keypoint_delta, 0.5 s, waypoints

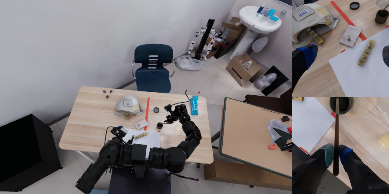R 200 1111 467, -30 95 -11, 79 31 53, 6. L -98 1059 378, 48 44 76, 80 13 -58, 94. Camera 1254, 2 85 53, 100 -3 0

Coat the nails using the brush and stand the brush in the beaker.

R499514501506501503496498496
